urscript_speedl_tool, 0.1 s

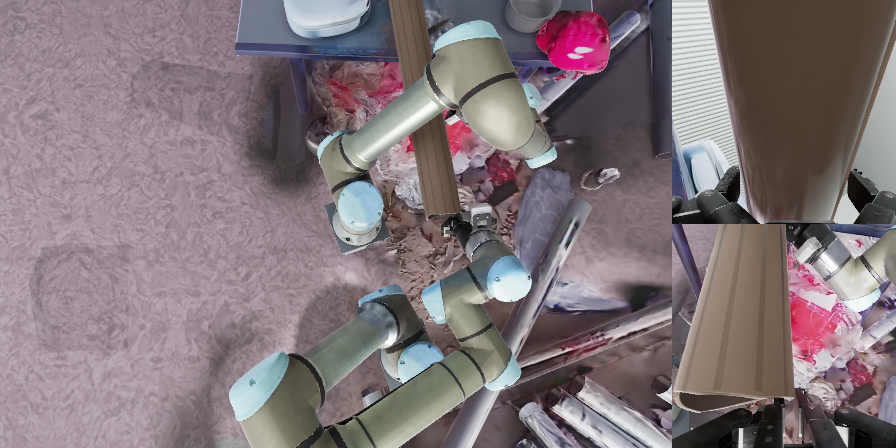R 312 972 206, 0 81 58, 99 -9 11, 11. L 232 977 622, -79 -45 42, 52 -85 6, 87. Camera 1661, 0 98 18, 100 0 0

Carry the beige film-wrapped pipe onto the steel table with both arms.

speedl(in_tool([0.005, -0.088, 0.036, -0.03, -0.07, 0.06]), a=5) # right
rq_move(255) # right
speedl(in_tool([-0.019, -0.083, 0.028, -0.01, -0.08, 0.07]), a=5) # left
rq_move(29) # left
